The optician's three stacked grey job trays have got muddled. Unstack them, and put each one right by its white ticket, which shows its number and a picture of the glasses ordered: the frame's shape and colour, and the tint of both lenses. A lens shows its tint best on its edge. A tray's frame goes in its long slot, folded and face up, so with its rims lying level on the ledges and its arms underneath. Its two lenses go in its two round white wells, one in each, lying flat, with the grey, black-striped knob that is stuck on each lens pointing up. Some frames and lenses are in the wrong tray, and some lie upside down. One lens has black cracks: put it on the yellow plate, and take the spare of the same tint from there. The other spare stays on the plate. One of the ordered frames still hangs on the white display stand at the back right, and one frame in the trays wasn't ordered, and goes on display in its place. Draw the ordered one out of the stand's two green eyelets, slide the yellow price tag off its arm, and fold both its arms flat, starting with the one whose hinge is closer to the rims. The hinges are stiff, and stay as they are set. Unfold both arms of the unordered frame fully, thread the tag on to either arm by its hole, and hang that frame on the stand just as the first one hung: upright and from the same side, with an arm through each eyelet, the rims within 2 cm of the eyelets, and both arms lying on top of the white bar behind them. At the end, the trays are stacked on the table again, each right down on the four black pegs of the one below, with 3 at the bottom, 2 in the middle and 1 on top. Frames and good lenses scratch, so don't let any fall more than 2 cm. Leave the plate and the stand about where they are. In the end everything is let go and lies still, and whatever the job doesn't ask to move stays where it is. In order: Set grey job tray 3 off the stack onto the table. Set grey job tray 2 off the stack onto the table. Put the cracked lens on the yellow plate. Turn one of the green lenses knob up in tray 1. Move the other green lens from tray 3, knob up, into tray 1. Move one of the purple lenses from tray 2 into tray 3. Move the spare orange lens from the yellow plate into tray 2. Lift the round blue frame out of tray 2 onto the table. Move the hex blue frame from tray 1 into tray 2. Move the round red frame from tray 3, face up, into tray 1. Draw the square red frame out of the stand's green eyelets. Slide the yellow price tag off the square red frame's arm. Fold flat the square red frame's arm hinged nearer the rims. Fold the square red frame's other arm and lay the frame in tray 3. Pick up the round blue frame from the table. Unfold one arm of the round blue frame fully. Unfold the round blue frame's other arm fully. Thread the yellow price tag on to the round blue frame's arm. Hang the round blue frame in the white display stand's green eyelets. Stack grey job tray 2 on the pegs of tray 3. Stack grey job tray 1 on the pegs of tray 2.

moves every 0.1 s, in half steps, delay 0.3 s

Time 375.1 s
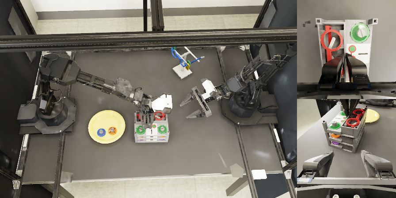C559 R539768397412532465463500593062 L503769384527596500503499400003

L499506502
L499506502
L499504502
hold
L499504502
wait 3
L499502502500500500514
L499502502500500500512
L500498500500500500508
L502494501
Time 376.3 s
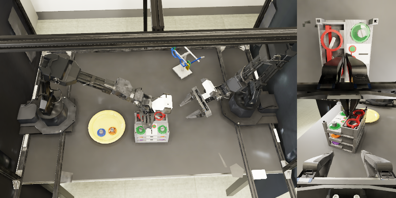C559 R539768397412532465463500593062 L503769384526596500503499400004

L500496500
L502496501
L506470500499502496500
L511446498499502491500
